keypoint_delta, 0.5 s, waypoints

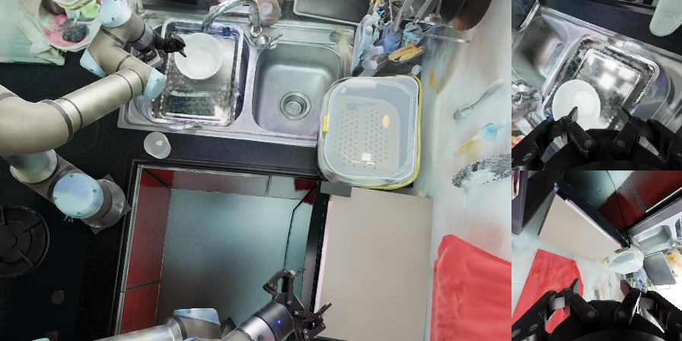R 130 1063 -69, 69 54 48, -57 1 82, 87. L -266 1405 600, 33 94 -3, -85 28 -44, 87. Camera 1660, 0 98 18, 100 0 0

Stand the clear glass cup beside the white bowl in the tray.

R500500500503500496497500504 L533464383441491489477521430
